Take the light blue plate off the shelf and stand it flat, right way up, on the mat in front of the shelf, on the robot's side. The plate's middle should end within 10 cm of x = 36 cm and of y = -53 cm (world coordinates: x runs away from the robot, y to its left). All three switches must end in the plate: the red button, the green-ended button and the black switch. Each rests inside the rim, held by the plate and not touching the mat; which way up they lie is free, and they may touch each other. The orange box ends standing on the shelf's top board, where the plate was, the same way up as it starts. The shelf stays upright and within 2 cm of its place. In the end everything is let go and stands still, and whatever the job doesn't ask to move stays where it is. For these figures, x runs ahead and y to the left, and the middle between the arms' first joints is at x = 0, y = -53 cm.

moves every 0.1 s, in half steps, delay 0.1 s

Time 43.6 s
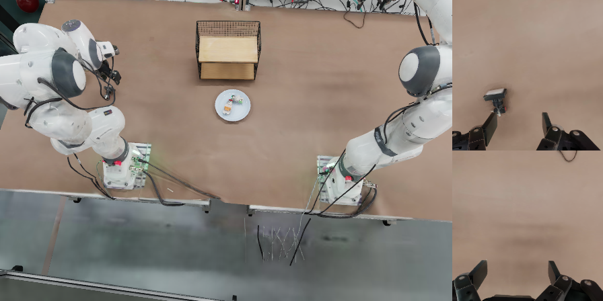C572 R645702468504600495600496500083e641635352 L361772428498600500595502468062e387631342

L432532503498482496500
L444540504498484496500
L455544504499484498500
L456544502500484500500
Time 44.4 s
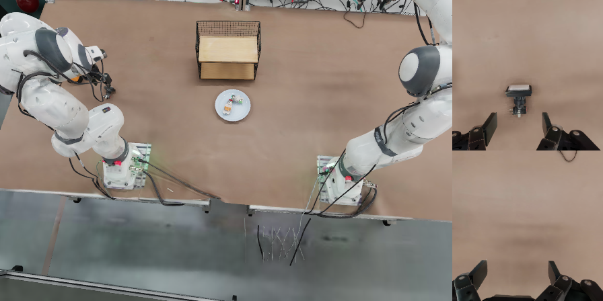C572 R645702468504600495600496500083e641635352 L347782429500600500598500481062e376632355

L487528497
L487526496
L487524496
L487524496
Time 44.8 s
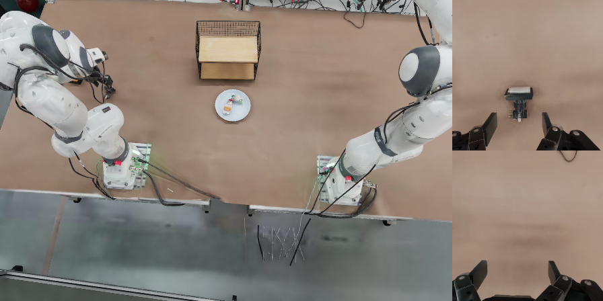C572 R645702468504600495600496500083e641635352 L346785429500600500598500481062e373633359

L487524496
L487518496
L488512495
L488506495
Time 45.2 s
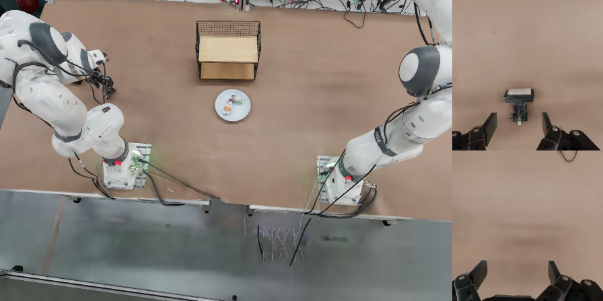C572 R645702468504600495600496500083e641635352 L346788429500600500598500481062e371634361

L488502495
L488502495
L488502495
L490502494
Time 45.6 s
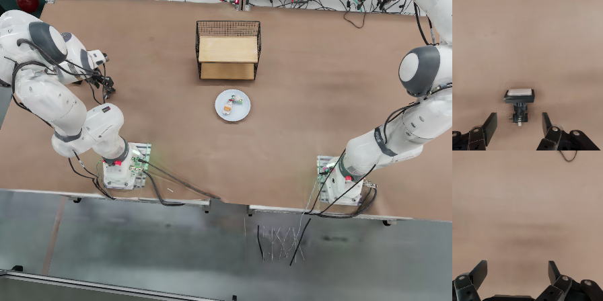C572 R645702468504600495600496500083e641635352 L346788429500600500598500482062e370634362

L491502496
L494502496
L494502496
L494502496
L494502496
L494502496
L494502496
L496502496
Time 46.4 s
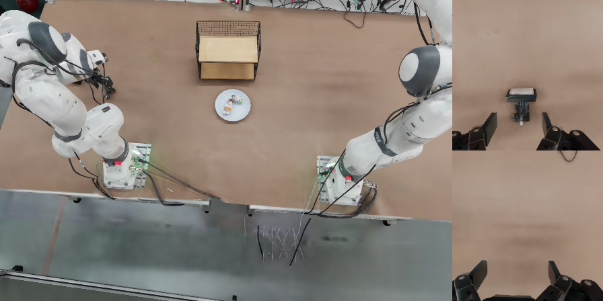C572 R645702468504600495600496500083e641635352 L345788429500600500598500482062e370634362

hold
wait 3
L504506498
L504512498
L504518496500498500500
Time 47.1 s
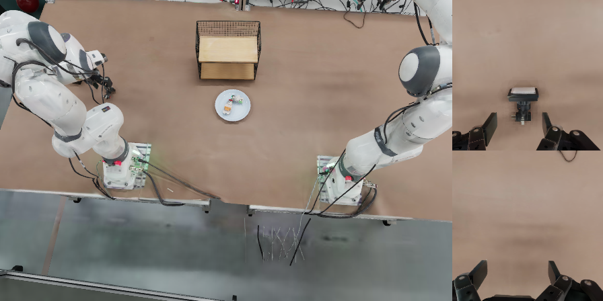C572 R645702468504600495600496500083e641635352 L344789429500600500599500483062e370634362

L506522495
L505522493500496500500
L504520494
L502520495
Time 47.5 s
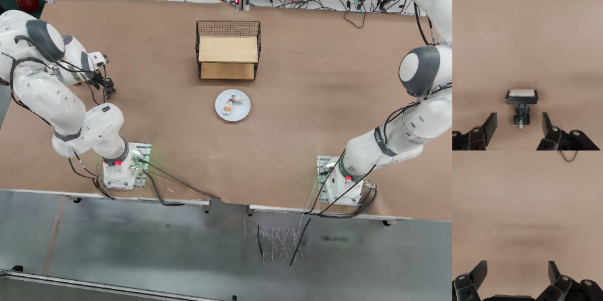C572 R645702468504600495600496500083e641635352 L345791429500600500599500484062e368635364

L502520495
L502520495
L502520495
L503516496
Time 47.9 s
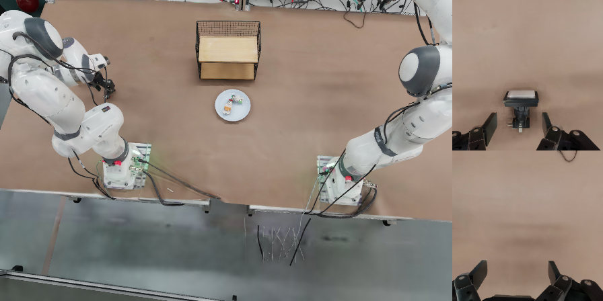C572 R645702468504600495600496500083e641635352 L345794428500600500599500484062e366636367

L503516496
L504516498
L502518499
L504514500
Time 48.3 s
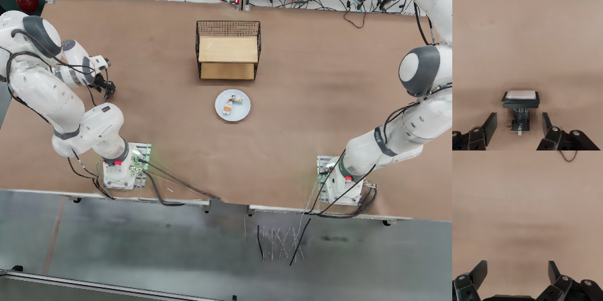C572 R645702468504600495600496500083e641635352 L345797428500600500599500485062e364637369

L504516500
L505516502
L504512504
L504508504
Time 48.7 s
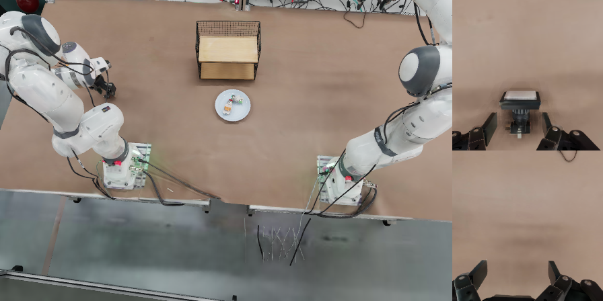C572 R645702468504600495600496500083e641635352 L345799427500600500599500485062e362638371

L503502505
L503500505
L503498505
L503498505
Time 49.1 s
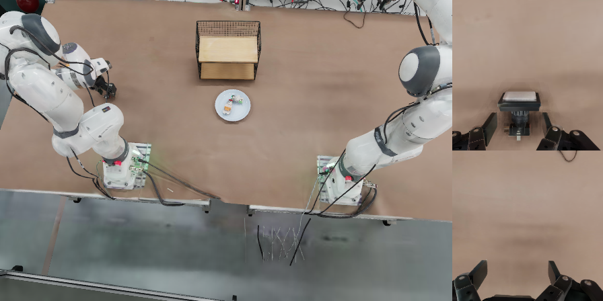C572 R645702468504600495600496500083e641635352 L345800427500600500599500485062e361639372

L503498505
L503498505
L502498504
L503500501
hold
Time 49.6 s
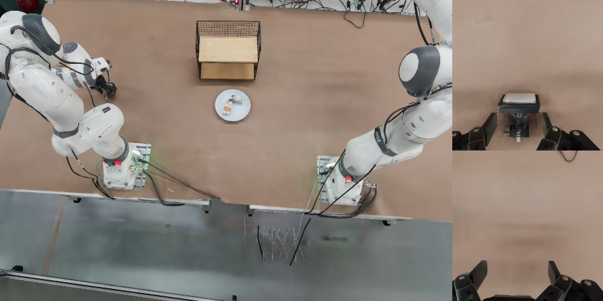C572 R645702468504600495600496500083e641635352 L345800428500600500599500485062e362639372

hold
hold
hold
L499500498500500500460
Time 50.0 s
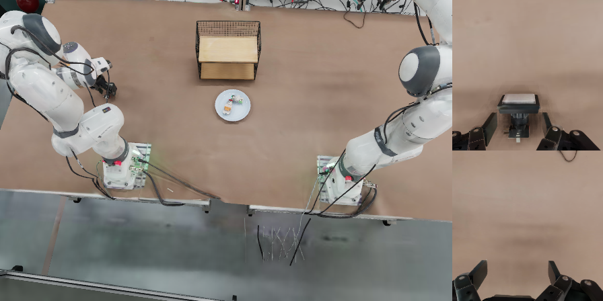C572 R645702468504600495600496500083e641635352 L345800428500600500599500485062e362639372

L500500500500500500460
L502500499500500500460
L502500499500500500460
L502500499500500500471
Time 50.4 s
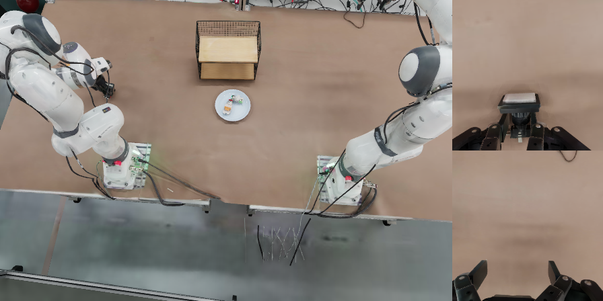C572 R645702468504600495600496500083e641635352 L345800428500600500599500485029e362639372

L502500499500500500472
L502500499500500500472
L502500499500500500472
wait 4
L505472497
L509444496
L528422493
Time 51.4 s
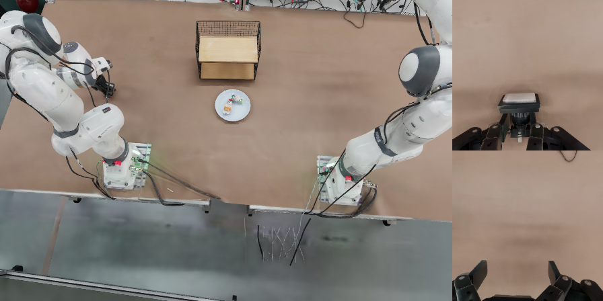C572 R645702468504600495600496500083e641635352 L346800428500600500599500485028e363638371

L543404488
L559406480
L570418470
L582436463
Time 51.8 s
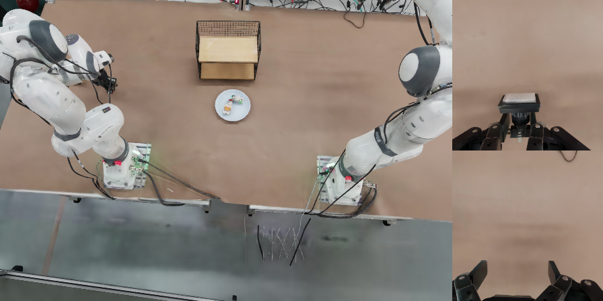C572 R645702468504600495600496500083e641635352 L353790430500600500599499486028e371634364

L589452464500506500490
L592464465
L592472470
L593478472
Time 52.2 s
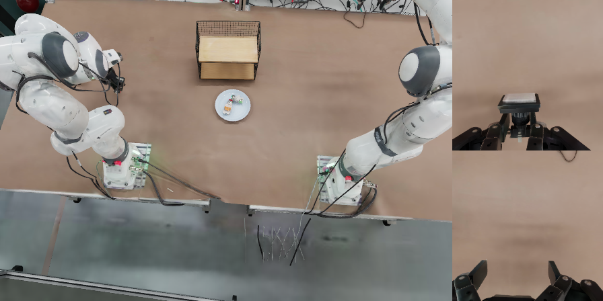C572 R645702468504600495600496500083e641635352 L366785427500600499599500483028e381632354

L594480473
L594480473
L594480473
L591480472501500502490
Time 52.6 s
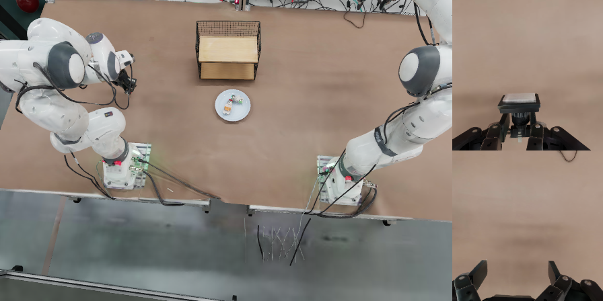C572 R645702468504600495600496500083e641635352 L381784425501600499598499483028e385631350

L589480473
L589480473
L588480474
L589482476
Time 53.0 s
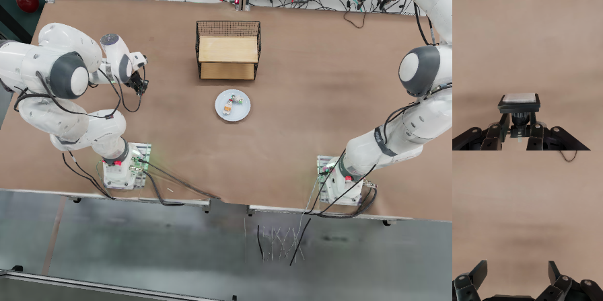C572 R645702468504600495600496500083e641635352 L396783422500600499598500481028e389632347

L589482478
L590480480
L594480482502500499490
L595480484
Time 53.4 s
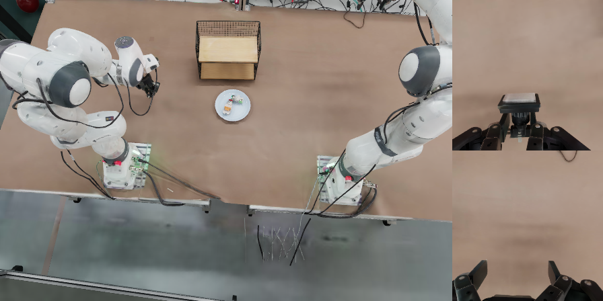C572 R645702468504600495600496500083e641635352 L409783419499600499598501481028e392632344

L597480483
L597482483
L599484484
L599486484
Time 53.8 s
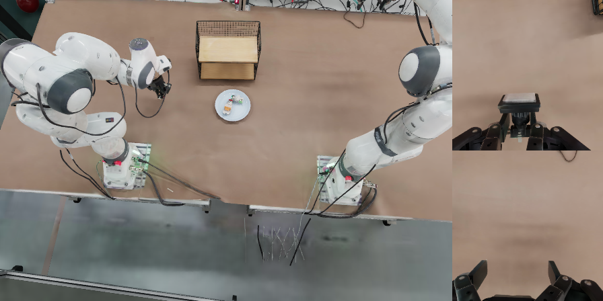C572 R645702468504600495600496500083e641635352 L423781417499600501598502481028e394632342

L601488483
L601492483496502497490
L602494485495502498490
L602496485495502498490
